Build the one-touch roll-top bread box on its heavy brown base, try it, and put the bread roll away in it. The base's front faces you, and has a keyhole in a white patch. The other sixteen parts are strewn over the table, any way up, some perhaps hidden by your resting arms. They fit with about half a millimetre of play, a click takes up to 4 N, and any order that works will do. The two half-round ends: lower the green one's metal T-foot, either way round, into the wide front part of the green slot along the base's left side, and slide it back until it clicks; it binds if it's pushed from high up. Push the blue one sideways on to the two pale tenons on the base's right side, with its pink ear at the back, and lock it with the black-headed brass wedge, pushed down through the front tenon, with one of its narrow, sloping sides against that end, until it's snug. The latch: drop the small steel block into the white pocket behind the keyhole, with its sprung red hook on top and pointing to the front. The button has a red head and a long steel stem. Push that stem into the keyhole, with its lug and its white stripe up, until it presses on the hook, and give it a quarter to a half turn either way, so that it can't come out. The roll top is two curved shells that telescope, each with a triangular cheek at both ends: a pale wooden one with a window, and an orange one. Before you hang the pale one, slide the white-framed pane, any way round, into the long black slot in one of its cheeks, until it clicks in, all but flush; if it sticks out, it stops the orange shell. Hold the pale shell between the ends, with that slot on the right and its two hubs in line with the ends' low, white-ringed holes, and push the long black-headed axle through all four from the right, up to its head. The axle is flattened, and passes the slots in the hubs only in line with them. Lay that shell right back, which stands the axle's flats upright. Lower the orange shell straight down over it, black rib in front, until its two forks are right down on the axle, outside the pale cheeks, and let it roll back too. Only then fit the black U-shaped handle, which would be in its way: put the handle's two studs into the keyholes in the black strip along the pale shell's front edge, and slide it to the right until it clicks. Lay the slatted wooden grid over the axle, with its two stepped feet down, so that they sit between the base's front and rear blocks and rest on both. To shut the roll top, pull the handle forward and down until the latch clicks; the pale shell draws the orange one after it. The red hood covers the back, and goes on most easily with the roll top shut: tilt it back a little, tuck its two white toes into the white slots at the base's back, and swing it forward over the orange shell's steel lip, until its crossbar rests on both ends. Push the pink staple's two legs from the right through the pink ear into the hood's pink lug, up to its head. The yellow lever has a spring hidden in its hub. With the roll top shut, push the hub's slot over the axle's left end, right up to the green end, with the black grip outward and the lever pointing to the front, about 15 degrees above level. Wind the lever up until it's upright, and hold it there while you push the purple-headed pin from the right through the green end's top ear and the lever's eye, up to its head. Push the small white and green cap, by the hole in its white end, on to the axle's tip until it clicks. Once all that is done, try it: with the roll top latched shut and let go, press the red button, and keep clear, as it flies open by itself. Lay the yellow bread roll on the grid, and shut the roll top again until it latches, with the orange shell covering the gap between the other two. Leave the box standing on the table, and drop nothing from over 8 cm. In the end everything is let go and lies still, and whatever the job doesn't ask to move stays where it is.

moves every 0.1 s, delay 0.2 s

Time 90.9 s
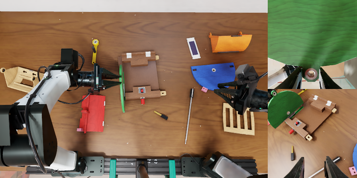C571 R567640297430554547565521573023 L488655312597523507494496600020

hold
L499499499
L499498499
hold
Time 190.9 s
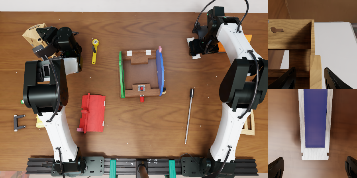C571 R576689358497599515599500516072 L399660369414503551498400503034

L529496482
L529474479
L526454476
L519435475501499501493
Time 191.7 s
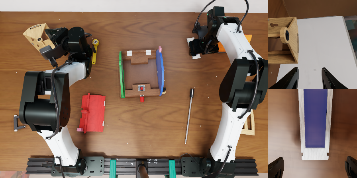C571 R576689359497599515599500516072 L414647360416505554500401510028

L489485500480511509500
L485489503480512509500
L485489504480513509500
L486490505481514509500
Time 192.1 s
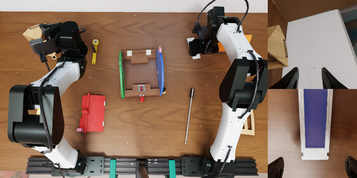C571 R576689359497599515599500516072 L413639358419509559509405528028

L487489506481514509500
L487489506482515509500
L487487507483516509500
L487484508485517509500
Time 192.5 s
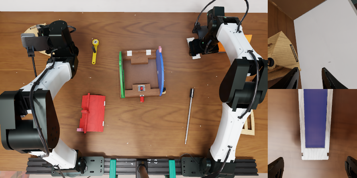C571 R576689359497599515599500516072 L409642359425518564520414547028

L487482508486517509500
L488481508487518509500
L488481507487519509500
L488482506488519509500
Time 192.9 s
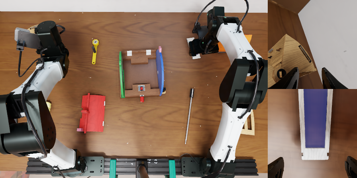C571 R576690359497599515599500516072 L405646360433528569534429562028

L489482505488520509500
L490482504489521509500
L490482503490522509500
L490481502491523509500
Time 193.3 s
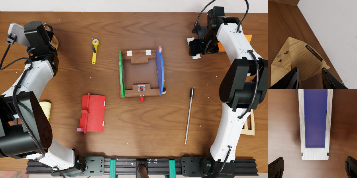C571 R576690359497599515599500516072 L400651361445540573551447568028

L491481501492524509500
L492481499493525509500
L493482498494525509500
L494482497495526508500
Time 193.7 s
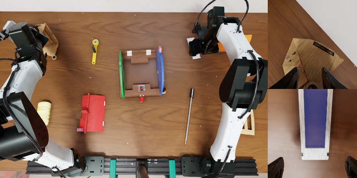C571 R576690359497599515599500516072 L396654359458550576567461563028

L494480497496527508500
L495480496498528508500
L495481495499529508500
L496484493501530507500
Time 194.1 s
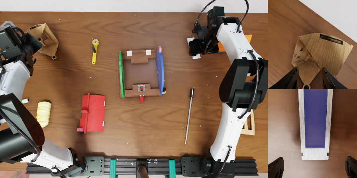C571 R576690359497599515599500516072 L394656357471557577580471552028

L496484492503530507500
L497486491505531506500
L498488490506531506500
L498488489508530505500
